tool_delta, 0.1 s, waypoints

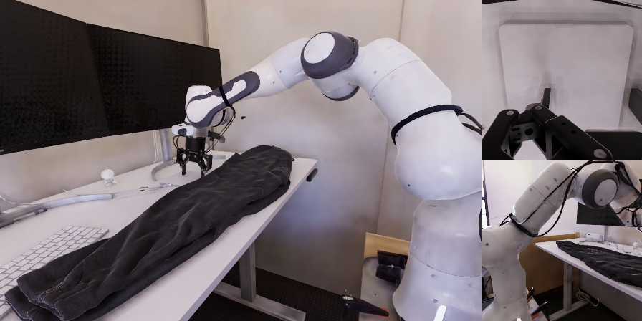R -200 288 889, -15 99 5, 93 16 -33, 79. Camera 297, -1 25 97, 100 4 0

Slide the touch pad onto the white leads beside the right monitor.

R503501503500502500501
